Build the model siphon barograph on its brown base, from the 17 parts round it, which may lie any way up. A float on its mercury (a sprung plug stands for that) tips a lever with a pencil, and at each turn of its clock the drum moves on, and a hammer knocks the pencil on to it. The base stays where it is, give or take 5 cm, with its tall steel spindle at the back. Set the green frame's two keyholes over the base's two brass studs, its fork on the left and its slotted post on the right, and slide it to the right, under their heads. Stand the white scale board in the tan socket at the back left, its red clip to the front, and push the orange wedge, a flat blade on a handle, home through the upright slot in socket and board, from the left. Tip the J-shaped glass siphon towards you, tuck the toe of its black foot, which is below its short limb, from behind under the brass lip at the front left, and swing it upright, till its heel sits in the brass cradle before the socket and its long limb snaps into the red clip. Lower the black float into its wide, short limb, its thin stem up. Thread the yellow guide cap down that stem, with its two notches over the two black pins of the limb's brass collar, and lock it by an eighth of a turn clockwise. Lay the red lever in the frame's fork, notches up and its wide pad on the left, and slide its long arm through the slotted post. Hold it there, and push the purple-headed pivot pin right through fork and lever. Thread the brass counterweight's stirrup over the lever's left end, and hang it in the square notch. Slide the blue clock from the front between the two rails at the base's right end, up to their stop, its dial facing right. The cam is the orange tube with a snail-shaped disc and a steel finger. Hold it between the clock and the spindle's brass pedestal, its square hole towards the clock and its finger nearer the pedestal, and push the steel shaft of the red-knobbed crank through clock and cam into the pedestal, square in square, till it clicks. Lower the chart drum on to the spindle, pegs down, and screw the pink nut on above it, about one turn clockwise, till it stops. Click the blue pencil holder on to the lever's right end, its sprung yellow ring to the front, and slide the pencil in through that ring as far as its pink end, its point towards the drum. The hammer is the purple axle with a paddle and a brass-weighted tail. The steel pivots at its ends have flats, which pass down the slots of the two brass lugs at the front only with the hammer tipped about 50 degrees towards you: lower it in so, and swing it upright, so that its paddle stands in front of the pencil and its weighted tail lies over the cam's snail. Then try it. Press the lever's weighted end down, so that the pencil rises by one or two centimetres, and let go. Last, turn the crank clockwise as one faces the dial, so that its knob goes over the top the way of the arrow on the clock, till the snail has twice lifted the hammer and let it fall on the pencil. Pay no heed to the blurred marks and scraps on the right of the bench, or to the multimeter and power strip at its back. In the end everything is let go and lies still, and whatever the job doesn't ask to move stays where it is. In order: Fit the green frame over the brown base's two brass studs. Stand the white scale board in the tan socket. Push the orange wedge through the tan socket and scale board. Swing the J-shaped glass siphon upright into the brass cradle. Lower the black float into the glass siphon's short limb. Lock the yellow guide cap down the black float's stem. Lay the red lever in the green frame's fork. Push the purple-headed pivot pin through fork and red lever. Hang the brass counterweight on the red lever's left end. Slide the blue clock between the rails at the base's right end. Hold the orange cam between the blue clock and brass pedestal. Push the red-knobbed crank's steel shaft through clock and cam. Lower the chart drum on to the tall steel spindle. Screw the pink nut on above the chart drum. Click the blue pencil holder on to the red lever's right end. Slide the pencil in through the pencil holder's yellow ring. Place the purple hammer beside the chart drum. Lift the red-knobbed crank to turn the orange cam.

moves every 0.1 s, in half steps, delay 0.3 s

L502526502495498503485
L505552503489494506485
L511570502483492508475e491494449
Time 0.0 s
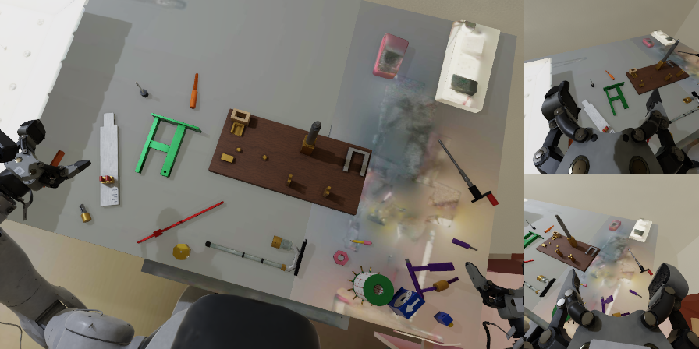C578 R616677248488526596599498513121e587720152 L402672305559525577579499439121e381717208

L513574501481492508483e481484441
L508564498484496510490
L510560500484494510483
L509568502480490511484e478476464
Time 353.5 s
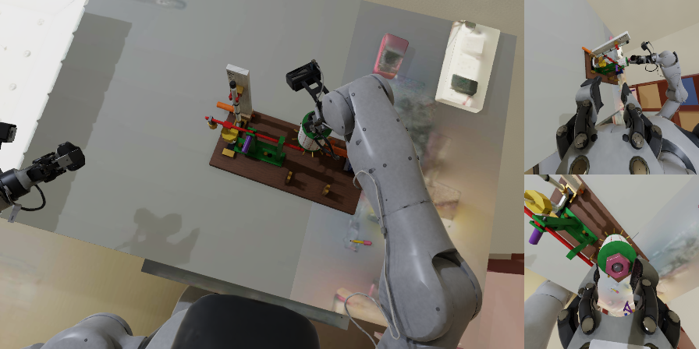C578 R533699324487596524587500549055e559629232 L404681299580524555544414474032e358663186

R504500501500464500500
R504500501500464500500
R505500503500466500500e505532515
R502502502500464500500e501534516
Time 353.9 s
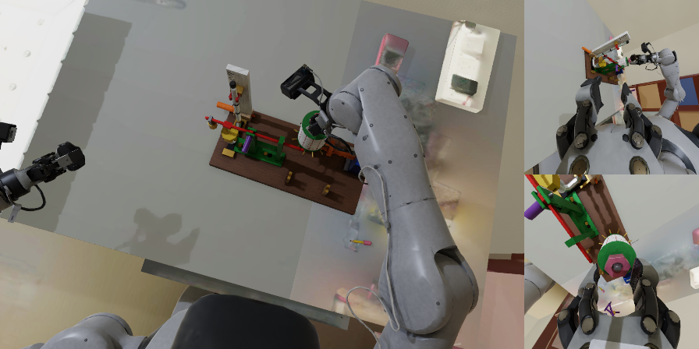C578 R533699323481596519570500571055e560632234 L404681299580524555544414474032e358663186

R498502502500464502500
R505502503500480500500
hold
R500500500500500500477
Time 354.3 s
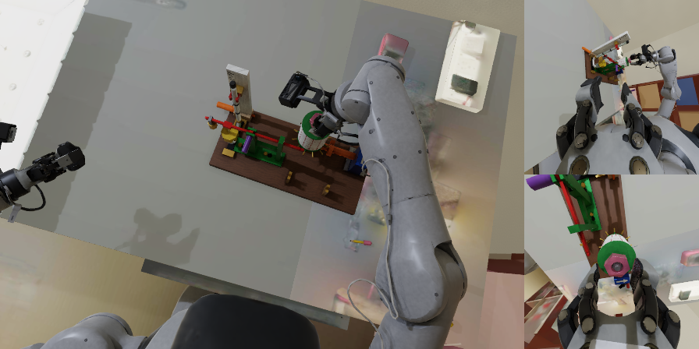C578 R534699323476596513548500588055e560638236 L404681299580524555544414474032e358663186

R500500500500500500477
R500500500500500498485
R500500500500500500492
R500500500500500500492
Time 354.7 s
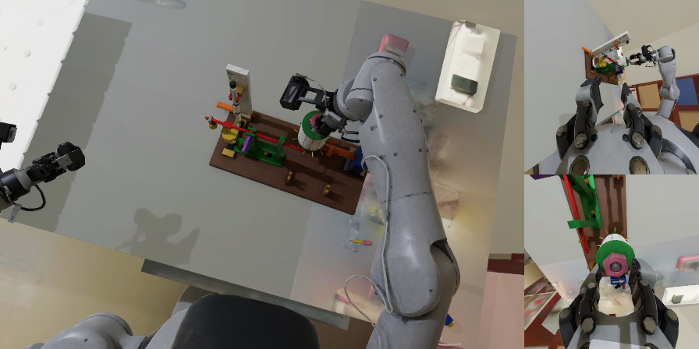C578 R534699323476596512543500590045e559640238 L404681299580524555544414474032e358663186

R500500500500500500492
R500500500500516500490
R500500500500532500490
R500500498500536500490
R500500498500536500490
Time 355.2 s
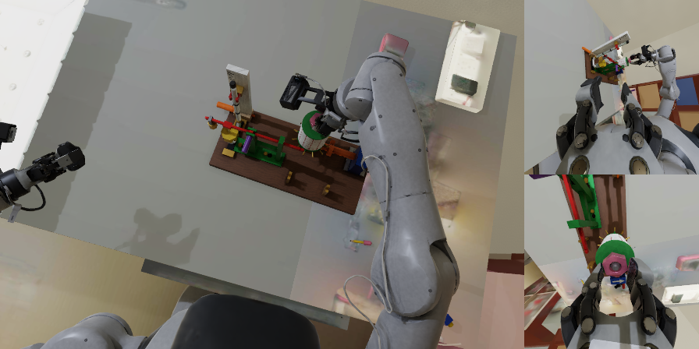C578 R534699324476596512546500589041e560639237 L404681299580524555544414474032e358663186

R500500498500536500490
R500498498500536500490e514488489
R500500498500536500490e512490491
R498500498500534502490
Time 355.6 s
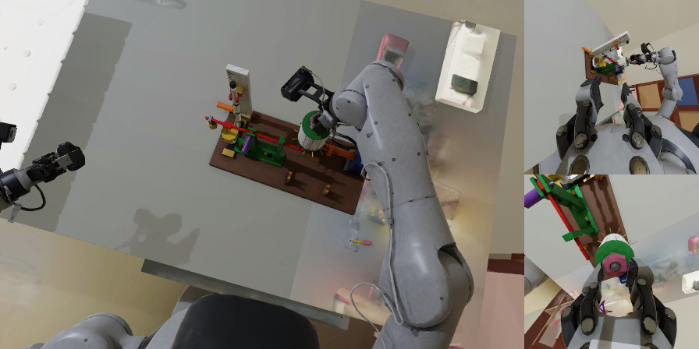C578 R534700324481596518568500573041e562635235 L404681299580524555544414474032e358663186

R500500500500534502490
R500500500500536500490
R500500500500536500490
R500500500502536498490
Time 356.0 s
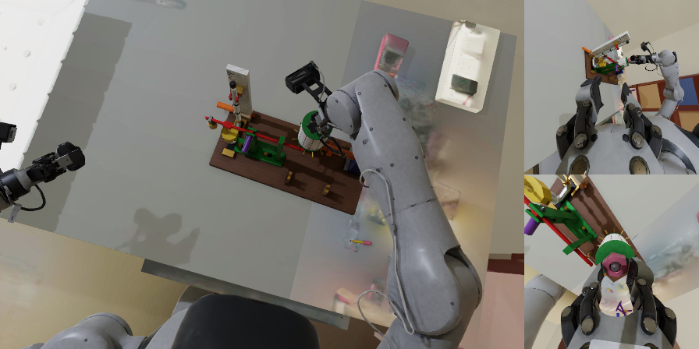C578 R534700324486596523585500552041e563632233 L404681299580524555544414474032e358663186

R500500500502536498490
R500500500500536500490
R500500500500536500490
R500500500500536498490
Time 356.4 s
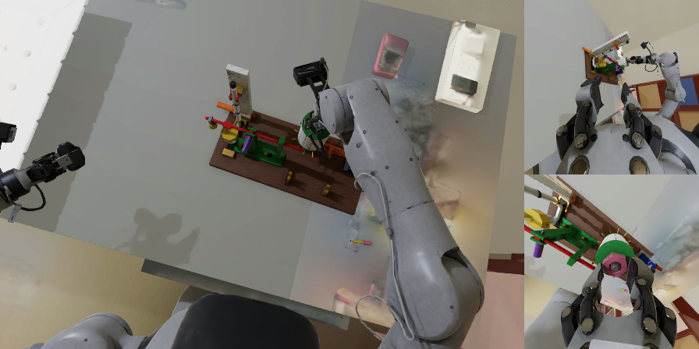C578 R535700324493596526596500526041e562630232 L404681299580524555544414474032e358663186

R500500500500534498490e495506505
R500500500500536500490e497508505
R498500500500536502490
R500500502500536500490
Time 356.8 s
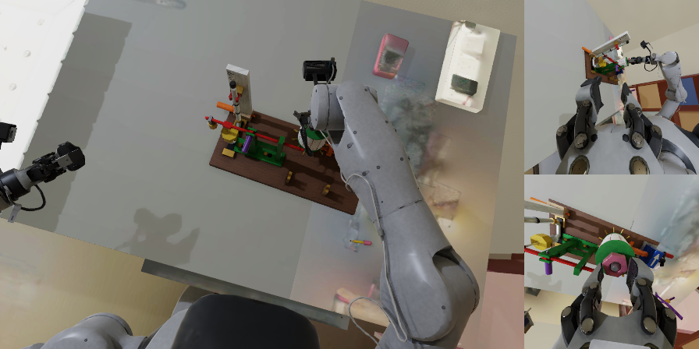C578 R535700323501596527600500499041e559630233 L404681299580524555544414474032e358663186

R500500502500536500490
R500500502500536500490
R500500502502536498490
R500500502502536498490
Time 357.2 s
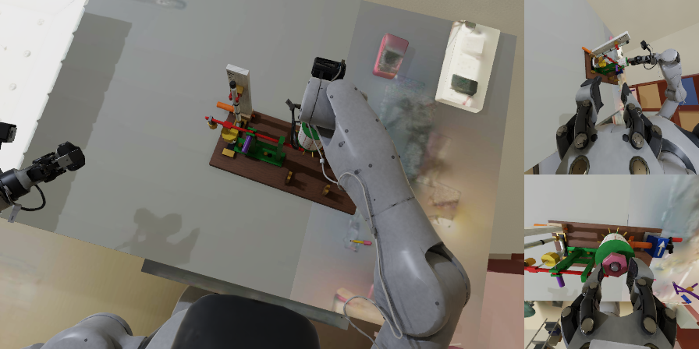C578 R535700323507596525596500472041e557631234 L404681299580524555544414474032e358663186

R500500502500536500490
R500500502500538500490
R500500502500522498517
R504498501501504494517
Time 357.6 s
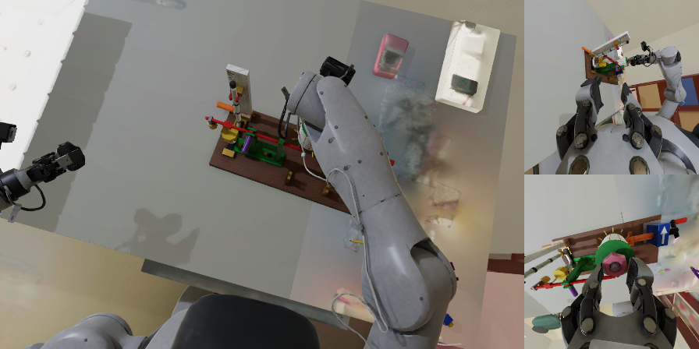C578 R535700323514596523585500447041e553632235 L404681299580524555544414474032e358663186

R502498502502500498512
R504496501
R504498501
hold
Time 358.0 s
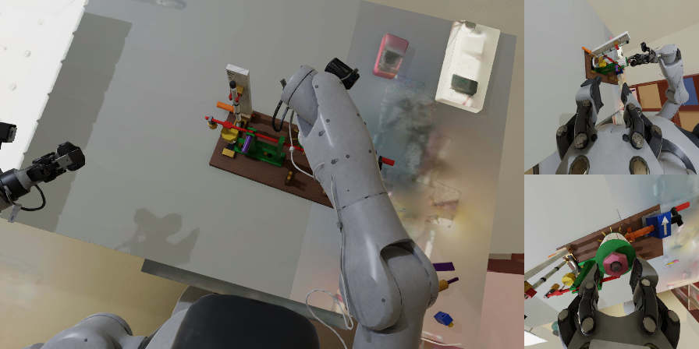C578 R534700323517596520577500437055e546631235 L404681299580524555544414474032e358663186

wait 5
R500500500500484500500
R500500500500468500500
R503500497500464500500
R502498498500464500500
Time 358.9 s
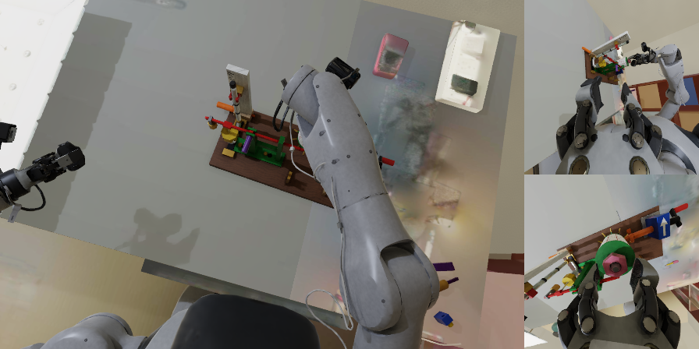C578 R535700324517596521579500438056e546631235 L404681299580524555544414474032e358663186

R501498496498464500500
R502498498498464500500
R502500498500464500500
R502500498500462500500
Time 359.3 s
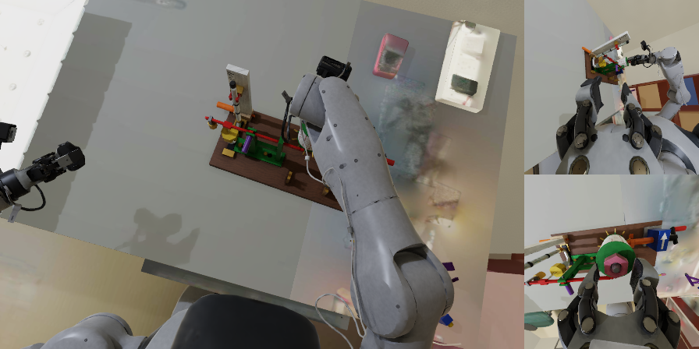C578 R535700324511596525592500461056e549628233 L404681299580524555544414474032e358663186

R502498498500464500500
R502498500500464500500
R500500498500464502500
R502500498500464502500
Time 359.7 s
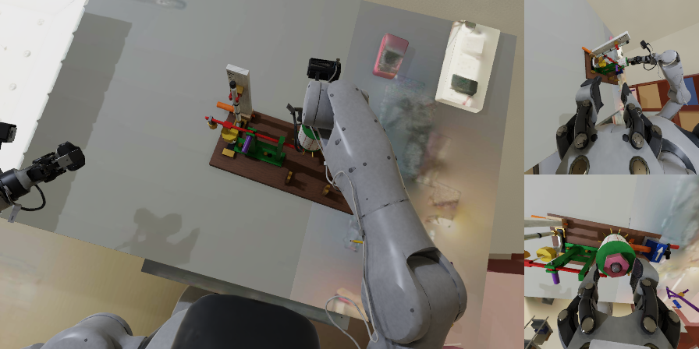C578 R535700324504596527599499489056e553627232 L404681299580524555544414474032e358663186

R502500498500464500500
R500500500498464500500
R500502500498464500500e524516505
R502500502500464500500e526516505
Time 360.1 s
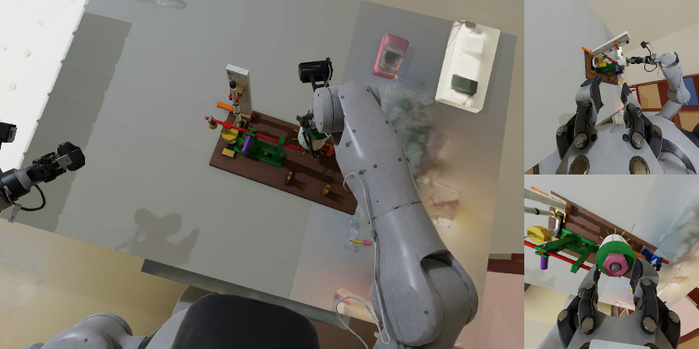C578 R535700324496596527599499516056e556627231 L404681299580524555544414474032e358663186

R498500500501464504500
R498500500500464502500
R500502500500464500500
R500502500500464500500
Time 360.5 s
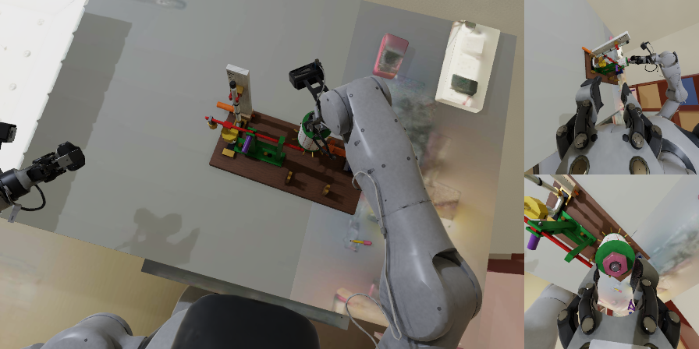C578 R534700324489596524590499543056e560629232 L404681299580524555544414474032e358663186

R502500502500464502500
R502500502500464502500
R500500502500466500500
R500502502500466500500
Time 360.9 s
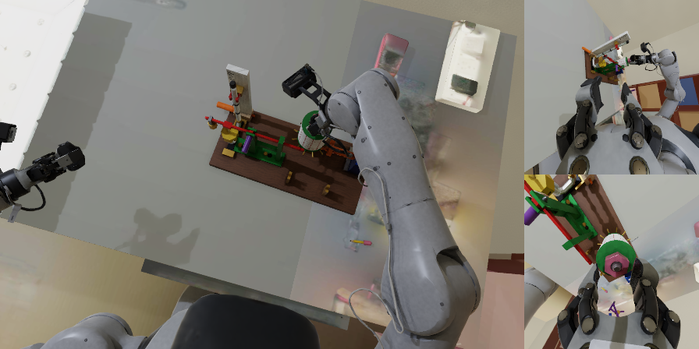C578 R534700323483596520575499566056e561632233 L404681299580524555544414474032e358663186

R497502503500464500500
R496502501500464500500
R497502503500478502500e499526513
Re503516505
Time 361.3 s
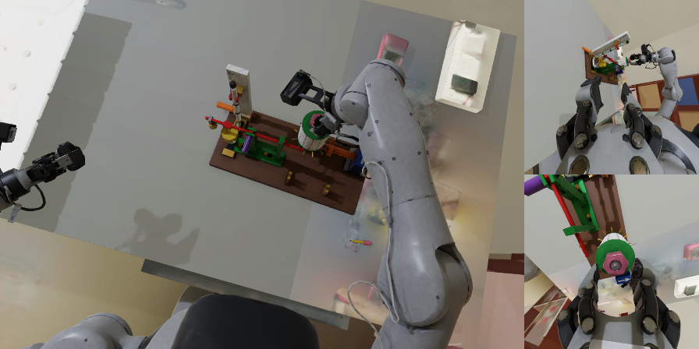C578 R535700323478596515554499584056e561636236 L404681299580524555544414474032e358663186

R496500501498500502477
R500500500500500500477
R496500501500500502485
R496500501500500502491
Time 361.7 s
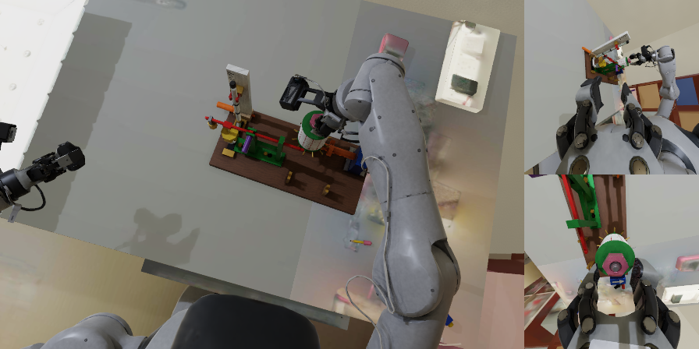C578 R534700323476596512543499590052e560640238 L404681299580524555544414474032e358663186

R496500501500502502491
R496500501500502502491
R496500501500516502490
R496502501500532502490
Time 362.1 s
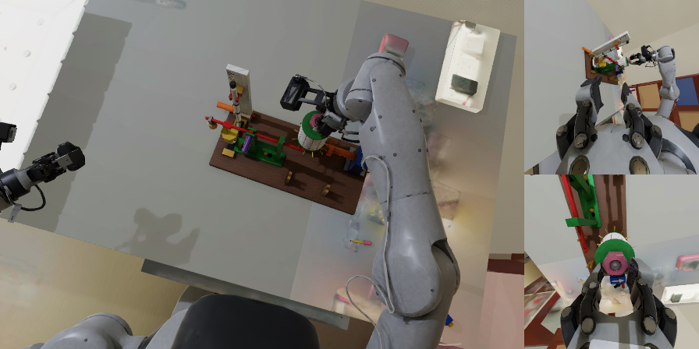C578 R535700323477597512543499590042e560640237 L404681299580524555544414474032e358663186

R496500501500536502490
R496500501500536500490
R496500501502536500490
R496500501502536502490
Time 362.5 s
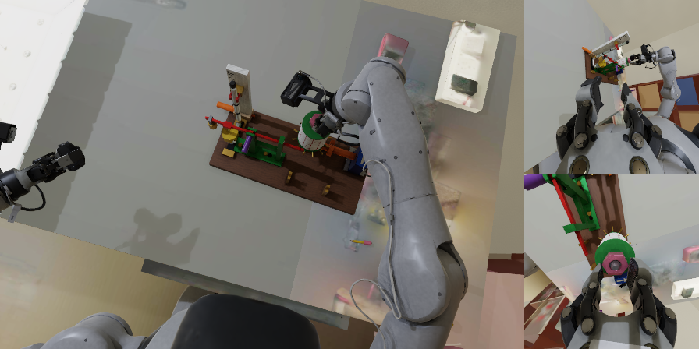C578 R535700323479597515557500582042e561637236 L404681299580524555544414474032e358663186

R496502501502536502490e510492492
R497500503502536502490e509494494
R497500503500536502490
R497500503500536502490
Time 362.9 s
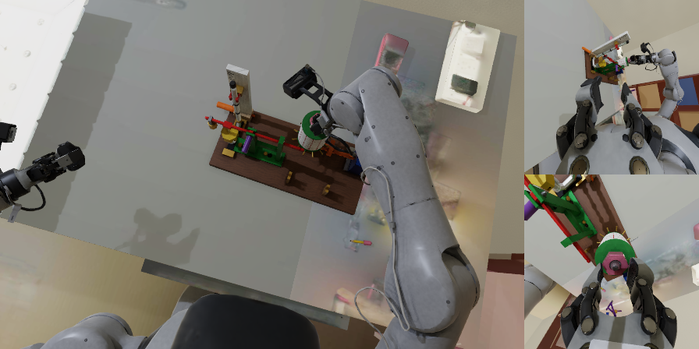C578 R535700323484597521577499564042e562633234 L404681299580524555544414474032e358663186

R497500503502536500490
R497500503502536500490
R499500504502536500490
R499502504502536500490
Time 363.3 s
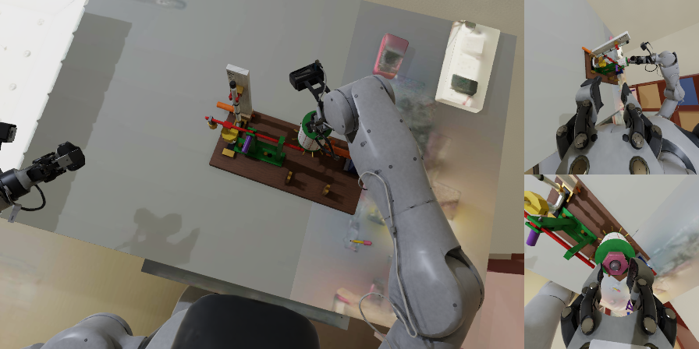C578 R535700323490597524592500540042e563632233 L404681299580524555544414474032e358663186

R499502504502534500490
R499500504502536500490
R499500504502536500490
R499500504502536498490e495508505
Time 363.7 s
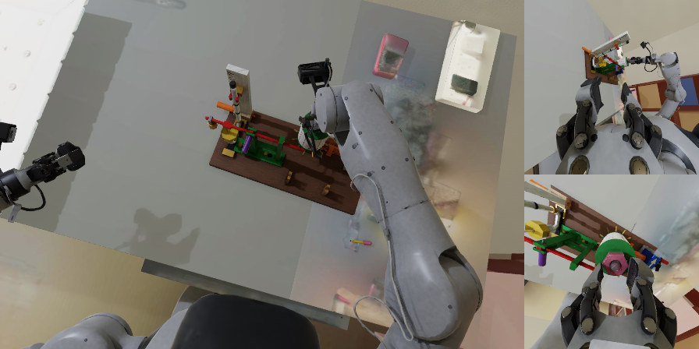C578 R535700323496597526599500513042e561630232 L404681299580524555544414474032e358663186

R501502504502536498490e493510508
R499502504502536502490
R501500504502536500490
R501500504502536498490
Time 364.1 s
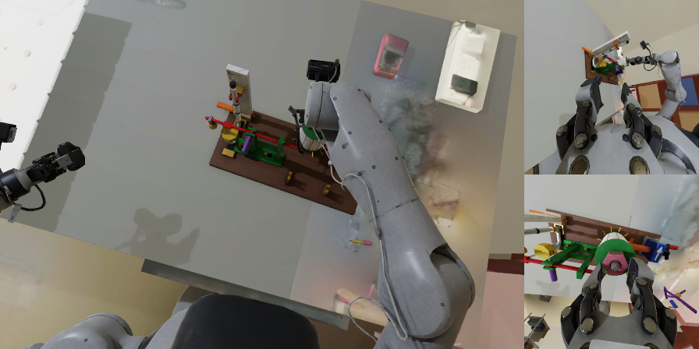C578 R535700323504597525599500485042e559631233 L404681299580524555544414474032e358663186

R501502506502536498490
R501502506502536500490
R503500503502538500490
R503500503502536500490
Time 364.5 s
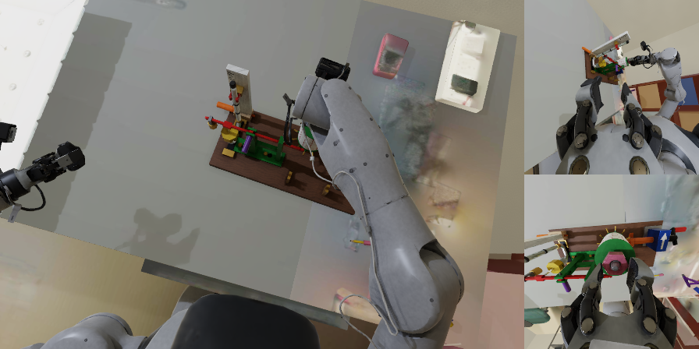C578 R535700323511597524591500459042e555632235 L404681299580524555544414474032e358663186

R505500505501520496516
R507500505502504491516
R502500502501500496512
hold
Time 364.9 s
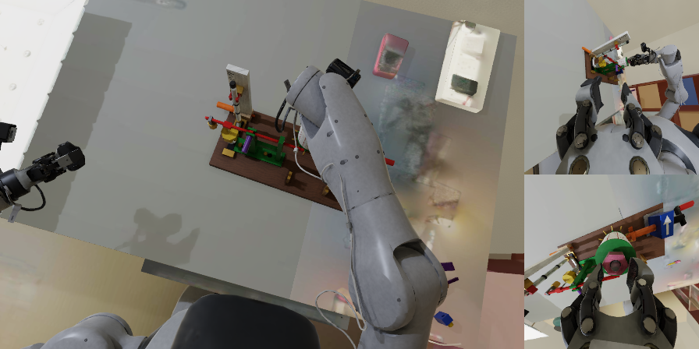C578 R535701323515597520578502437043e549631235 L404681299580524555544414474032e358663186

hold
hold
hold
hold
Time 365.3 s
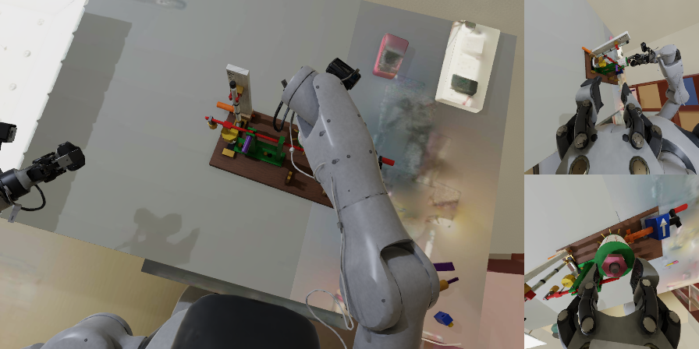C578 R535701323518596521577500436056e546631235 L404681299580524555544414474032e358663186

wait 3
R500500500500484500500
R500500500500468500500
R504500499500464500500
R504498499498464500500
R503498497498466500500
R504500499500466500500
